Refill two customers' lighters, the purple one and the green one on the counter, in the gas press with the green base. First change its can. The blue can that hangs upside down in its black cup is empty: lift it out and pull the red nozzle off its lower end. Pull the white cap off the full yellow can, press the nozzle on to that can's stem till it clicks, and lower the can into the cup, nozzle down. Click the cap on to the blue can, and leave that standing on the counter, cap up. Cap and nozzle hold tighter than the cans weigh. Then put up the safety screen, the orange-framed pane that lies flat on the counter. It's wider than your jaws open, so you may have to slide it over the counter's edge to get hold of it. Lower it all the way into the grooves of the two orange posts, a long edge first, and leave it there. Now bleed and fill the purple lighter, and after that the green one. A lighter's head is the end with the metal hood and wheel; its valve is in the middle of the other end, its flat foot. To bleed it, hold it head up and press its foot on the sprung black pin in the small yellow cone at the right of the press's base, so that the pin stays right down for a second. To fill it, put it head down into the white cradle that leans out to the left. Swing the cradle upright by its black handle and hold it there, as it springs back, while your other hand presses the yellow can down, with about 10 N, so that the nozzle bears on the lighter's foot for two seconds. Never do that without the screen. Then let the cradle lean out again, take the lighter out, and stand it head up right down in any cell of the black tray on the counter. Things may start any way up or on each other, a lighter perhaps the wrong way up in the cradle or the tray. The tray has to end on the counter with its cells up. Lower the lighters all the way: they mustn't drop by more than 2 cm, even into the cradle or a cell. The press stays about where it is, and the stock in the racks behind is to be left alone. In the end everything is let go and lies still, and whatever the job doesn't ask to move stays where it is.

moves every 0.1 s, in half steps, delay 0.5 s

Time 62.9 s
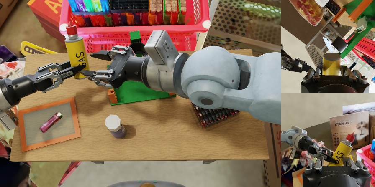C570 R464640322417546532543515589049e611593271 L460652329592502540471574561044e355637217

R520474499 L524484504465498488490
R520474499 L524486504465498488490
R520474499 L524484504465498488490
R520476499 L526482504465498486490
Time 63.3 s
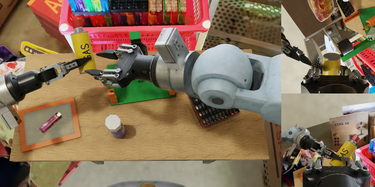C570 R468637321417546532543515589049e614593266 L464649331591504542478590537044e355637220

R522478499 L526482502467500486490
R522480499 L524482504467500488490e501500522
R522480499e514492471 L524482506465498488490e501500522
R520482499e512490471 L524482506465498488490
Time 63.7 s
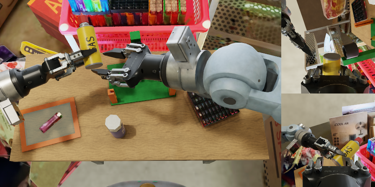C570 R472636320417546532543515589049e617594262 L467646333590507543485598514044e355637223

R522484499 L526482504465498486490
R522484499 L524480504465498486490
R524484498 L524482504467498486490
R522486499 L524482506467498488490
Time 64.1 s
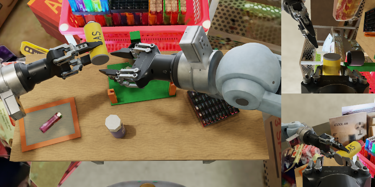C570 R476634319417546532543515589049e620595257 L472643335590510543495599487044e356638227

R522486499 L524482504465498488490
R522486497 L524478504467498486490e516530529
R524484498 L524480504467498486490e520532529
R524486498e510496469 L524478506465498484490
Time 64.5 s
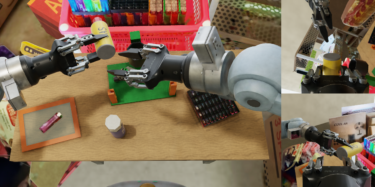C570 R481634318417546532543515589049e623595252 L476639337590512543506592461044e357640231

R522486501e508494469 L523478509465498486490
R522484501 L523480511467498486490
R524484498 L523480509467498486490
R524486498 L521480509465498486490
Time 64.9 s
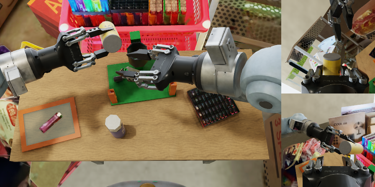C570 R486633317417546532543515589049e625597246 L481637338590515541515577438044e360644237

R522486499 L521480509465498486490
R522486499 L523480511465498486490
R524486498 L523480509465498488490e528524536
R524486498 L523478511467496486490e526520534
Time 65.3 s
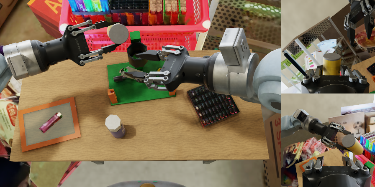C570 R491633317417546532543515589049e627597241 L485633340591517539524556420044e363648243

R522484499 L521474511467496484490
R522484499 L521480511467496486490
R522486501 L517514509475498490490
R520486501e504502476 L510540507486500493490e494496494
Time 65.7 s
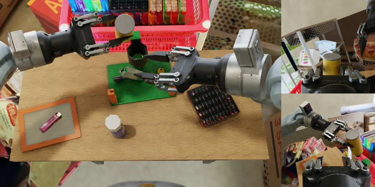C570 R495632316417546532543515589049e629600236 L489631342591519536530529409044e367651249

R516486503e503498482 L504548506490500497490e485484489
R512484505 L500544504
R510486505 L500530502
R510488503 L498532502
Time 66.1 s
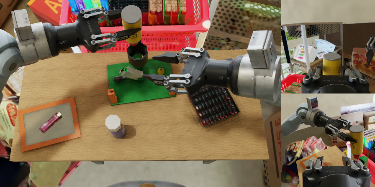C570 R500632314417546532543515589049e630603231 L493628344592518534534505406044e371654254

R508488503 L498528500e489490491
R506488506 L498522500e488486493
R504488506 L498516502
R504488506 L500510502
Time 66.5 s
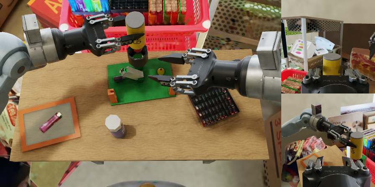C570 R502632314417545532543515589049e631603228 L494636344593518533534501406044e370653253

R504488504 L500510502
R506488504 L498512502
R504488504 L498514502
R504486504 L500512500
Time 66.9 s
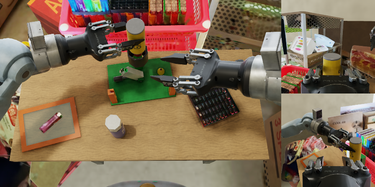C570 R503632314417545532543515589049e631604227 L494641344593519533533500406044e369653251

R502488504 L500508500e494490496
R502488506 Le494488498
R502488506
R500488506 L498496502
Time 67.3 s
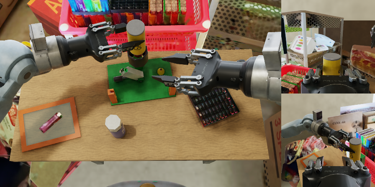C570 R504632314417545532543515589049e631604226 L494643344593519533534500406044e368652251

R500488506 L498496502
R500488504 L498496502
R500488504 L500496502
R500488506
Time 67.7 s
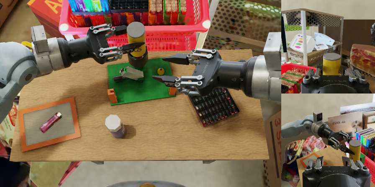C570 R504632314417546532543515589049e631605226 L494644344593519533534500406044e368652251

R502488506
R500488504
R500488504
R500488504
R500488504
R500488504 L500506500
R500490504 L498510500
R500492502 L498520500
R502496502 L500530500
L500538498
L500536496
L500536498
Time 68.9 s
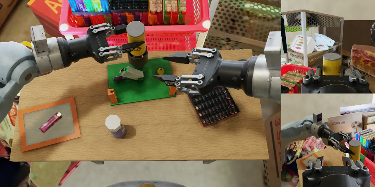C570 R504631314417545533543514589049e631605226 L494645345593518533534501406044e368652250

L500538498
L502538498
L502538498
L500542498496498504490
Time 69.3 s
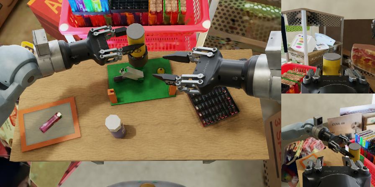C570 R504630314417545533543514589049e631605226 L494648345593517533534502406044e368653250

L500546498494498504490
L500550498494498506490
L498552498492500507490
L498554498492498507490
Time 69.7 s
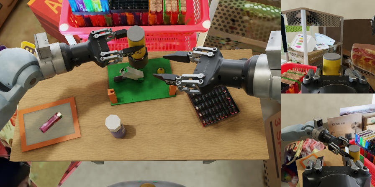C570 R504630314417545533543514589049e631605226 L494649345593515533533502406044e368653249

L496554500492498507490
L498524500
L500504498
L500504498
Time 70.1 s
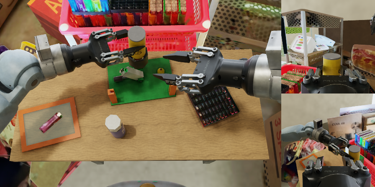C570 R504630314417545533543514589049e631605226 L494649344593514533533503406044e368654249

L500504498
L500504500
L500504500
hold
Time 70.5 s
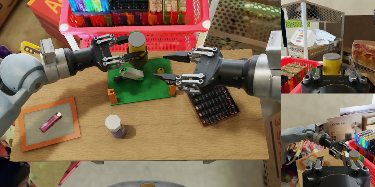C570 R504630314417545533543514589049e631605226 L494657345592518534534501406044e368654248

L500504498
L500504498
L500502498500500500527
L500502500500500500527
L500502500500500502524
L500504498500500502508
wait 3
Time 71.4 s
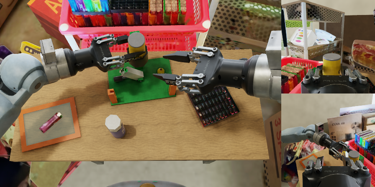C570 R504630314417545533543514589049e631605226 L494657345592518534534501406066e368654248

hold
L471496490
L445490480
L434490478
L447506479493504509500
L453522483487508519500
L470530496488510525500
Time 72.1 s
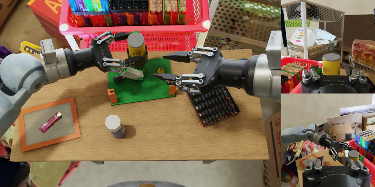C570 R504630314417545533543514589049e631605226 L492656344592518534534501406069e367653246

L482538505488510529500e510496537
L492542507488510529500
L492542507490510529500
L490548507490512531500
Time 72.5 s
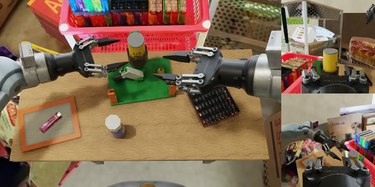C570 R504630314417545533543514589049e631605226 L480659339591529529531499405069e362646243

L490550507492512531500
L490548507494510528500
L492544505496510526500e513472543
L496532504495508518500e508470536
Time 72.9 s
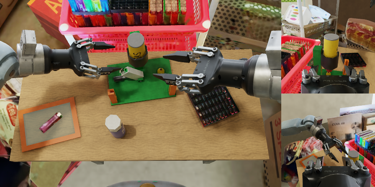C570 R504630314417545533543514589049e631605226 L477669340584551519524497403069e364644250

L496528504499506514500
L494526502501504512500
L498522498501502510500
L498518500501502508500
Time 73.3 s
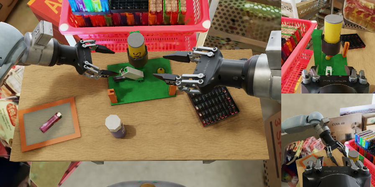C570 R504630314417545533543514589049e631605226 L476679340573567511517497402069e367641258

L500514500500502506500e499478510
L500510500500502506500e499476510
L494510502500502506500
L496512502500502506500
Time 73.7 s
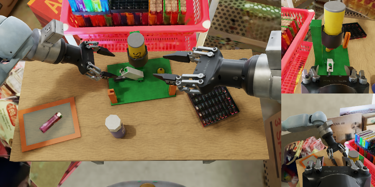C570 R504630314417545533543514589049e631605226 L474683341568573510515499401069e368638262

L498512500
L502508498500502504500
L500504498e498482504
Le496482504
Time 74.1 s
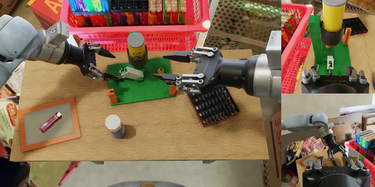C570 R504630314417545533543514589049e631605226 L474686341565575509514500401069e368636263

hold
hold
hold
hold
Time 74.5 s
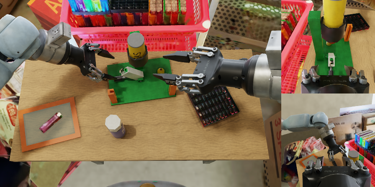C570 R504630314417545533543514589049e631605226 L474688341563577509513501401069e368635264

L508510501500500498464
L514518503500500498464
L514522499498500500474
L510514497498500500492
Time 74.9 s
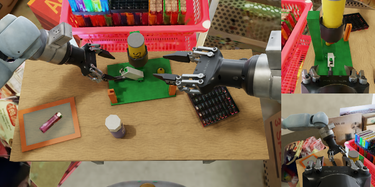C570 R504630314417545533543514589049e631605226 L474687341563577509513501401069e368633265

L506512500e500488506
L508514501e501484508
L504512502
L504510502
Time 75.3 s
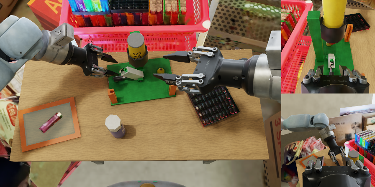C570 R504630314417545533543514589049e631605226 L476689342564577509513501401035e368634265

L508510501
L510510501
L506510500e500486506
L504508498e498484504
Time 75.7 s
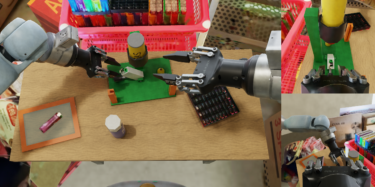C570 R504630314417545533543514589049e631605226 L477692342563577509513501401035e369633266

hold
hold
hold
hold
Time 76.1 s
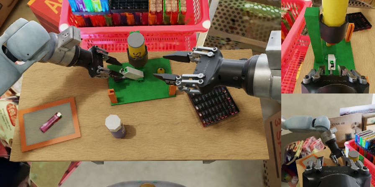C570 R504630314417545533543514589049e631605226 L479693342564576509513501401035e369632267

L498500502500500500465
L498500502500500500465
L500500500500500500477
L500500500500500500492
L500500500500500500492
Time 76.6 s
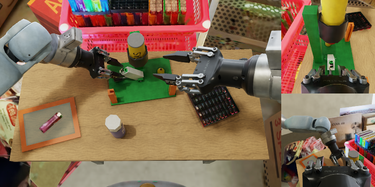C570 R504630314417545533543514589049e631605226 L479693342564577509513501401035e369631268

L500500498500500500492
hold
hold
hold
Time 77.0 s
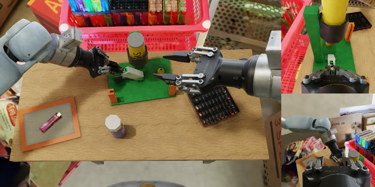C570 R504630314417545533543514589049e631604227 L478693342564577509513501401009e369630267

hold
R488504507510496495495 L482478497
R475506514520492493495 L462456494
R478508507514492493500 L466458496
R480514507512492493500 L468460496
R475512514519492491500 L462452494
R480512507514494493500 L466458498
R480512505512494493500 L470456498498496498491e485470479
R475514512517492491500 L464448494496494494491e480470473
R478512507514492493500 L464454498498496494491
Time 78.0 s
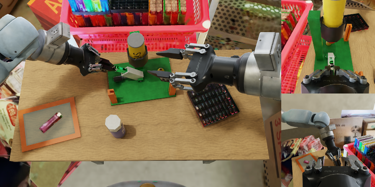C570 R500630317417544535538500592045e630601231 L472686341564577509513501401009e366627264

R479512509516492493500 L482470497493490484491
R473514516521492491500 L494474498486482475491
R467516516523490488500 L490482499482478475491
R467516516523490488500 L492484499482478475491
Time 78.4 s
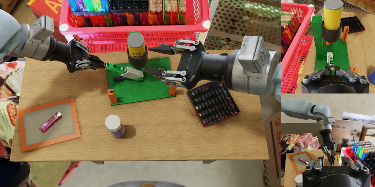C570 R496631320418545536533485593045e628598236 L464676340565576509515499401009e363623259

R469516516523490488500 L490480499482478473491
R469516516521490489500 L490478497482480473491
R469516516521490489500 L490472495482480473491e486490463
R469516516523488488500 L490470495482478473491e485486461
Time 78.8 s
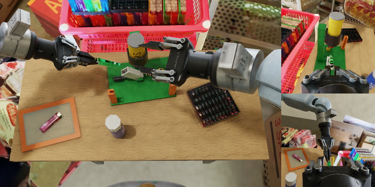C570 R490633323419544538526469591045e626594243 L462670339575566510524487404009e360622253

R469516516523488490500 L488466493482478475491
R469516518523490490500 L489462491482480473491
R469518518523490488500 L489460491482482473491
R469516516523490488500 L489460491484480473491
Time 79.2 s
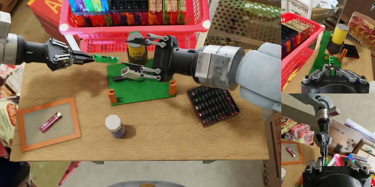C570 R483634327420544540514449585045e621589252 L460663339586549516536466413009e356622244

R469518518517494491500 L487448489487482479491
R469520516512494493500 L485444485489488485491
R471520516508496495500 L487440489493492486491
R485514511 L492464495497496492491
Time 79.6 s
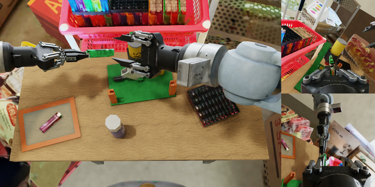C570 R476636331420542542503433574045e616585260 L457654338591533525539448424009e354620235

R483516509 L498488498
R477518514
R475518514
R485510509
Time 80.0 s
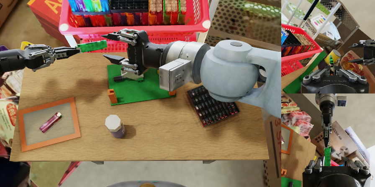C570 R471638334420542543498427568045e611583266 L454644336592525530539438432009e353618229

R488508507
R486508507
R486508507
R488508507
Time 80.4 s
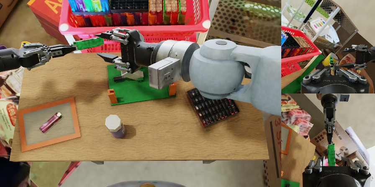C570 R467641336420542543498427568045e607583271 L454643336592524531539438432009e352617228

R490508505
R490508505
R490506505
R492506505
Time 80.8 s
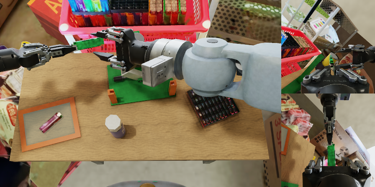C570 R464642338420542543498426568045e604583274 L454643336592524531539438432009e352617228

R494504502
R498504500
hold
hold
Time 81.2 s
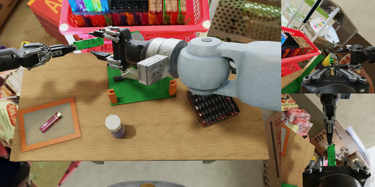C570 R462643339420542543498427568045e603583276 L454643336592524531539438432009e352617228

R496506498502498498500
R492510497504496496500
R494508496
R500506498
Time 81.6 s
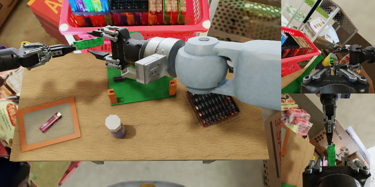C570 R462643339420542543498427568045e602583276 L454643336592524531539438432009e352617228

R502504500
R502504500
hold
hold
hold
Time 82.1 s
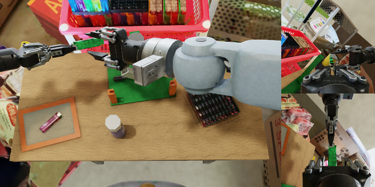C570 R461644339420542542496425566045e601583277 L454643336592524531539438432009e352617228

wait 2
R500500500500500500460
R500500500500500500460
R500500500500500500467
R500500500500500500480
R500500500500500500480
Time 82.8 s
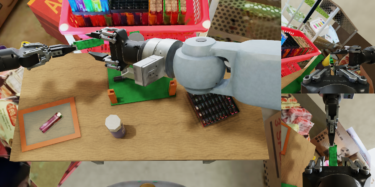C570 R461644339420543542495425567045e601583277 L454643336592524531539438432009e352617228

R500500500500500500480
hold
hold
hold
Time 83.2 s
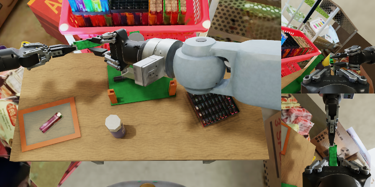C570 R461644339420543542495425567021e601583277 L454643336592524531539438432011e352617228

hold
L500500500500500500525
L500500500500500500525
L500500500500500500521
L500500500500500500506
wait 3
L498500500
L496500498
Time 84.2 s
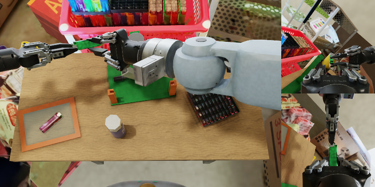C570 R461644339420543542495425567021e601583277 L454643336592524531539438432033e352617228

L492500499
L490500499
R519496487498502498490 L488500499
R538492475496502498490 L486500499
R542514463492506499490 L488500501
R537540457488510499490 L490500501
R535552450484510499490 L490500501
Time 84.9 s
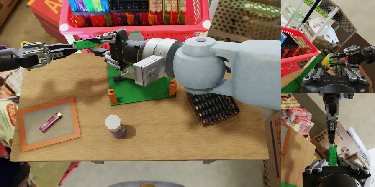C570 R462644339420543542495426567021e603583275 L454642335592524530538438432033e352617227

R522534467488506499490 L490502501
R524532468490506499490 L492502501
R538538465488510499490 L490500501
R545548457484510497490 L490500501
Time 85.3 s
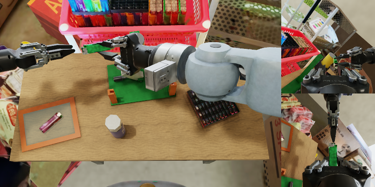C570 R469647334423546544498429570021e608584271 L453642335592524530538438432033e352616226

R526532470488506499490 L492502503
R530526474490506499490e526524472 L492502501
R548532471488510499490e535530456 L490502501
R554536464484510499490 L490502501
